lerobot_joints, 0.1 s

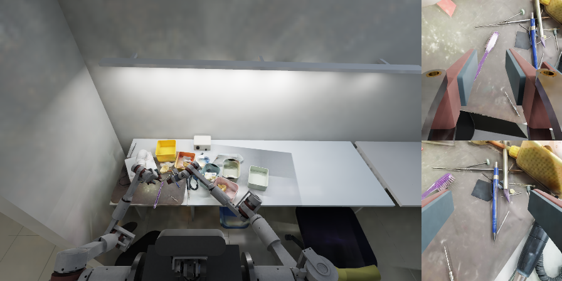R joints 162 -110 -142 -42 35 70 16, 641 169 87, 46 32 -83, 57 -82 0, 71. L joints -117 -86 117 -108 -13 108 -56, 600 278 110, 35 -12 -93, 36 -90 25, 29. Camera -105 -30 1217, 70 -3 -72, -1 -100 3
{"right_j1.pos": 161.6, "right_j2.pos": -109.7, "right_j3.pos": -141.7, "right_j4.pos": -41.8, "right_j5.pos": 35.0, "right_j6.pos": 70.3, "right_j7.pos": 15.9, "right_grip.pos": 91, "left_j1.pos": -116.6, "left_j2.pos": -86.2, "left_j3.pos": 117.2, "left_j4.pos": -108.0, "left_j5.pos": -13.2, "left_j6.pos": 107.8, "left_j7.pos": -56.3, "left_grip.pos": 37}

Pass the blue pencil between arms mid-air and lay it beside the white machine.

{"right_j1.pos": 160.4, "right_j2.pos": -109.6, "right_j3.pos": -142.4, "right_j4.pos": -41.5, "right_j5.pos": 34.4, "right_j6.pos": 69.1, "right_j7.pos": 16.5, "right_grip.pos": 61, "left_j1.pos": -116.6, "left_j2.pos": -86.2, "left_j3.pos": 117.2, "left_j4.pos": -108.0, "left_j5.pos": -13.2, "left_j6.pos": 107.8, "left_j7.pos": -56.3, "left_grip.pos": 39}
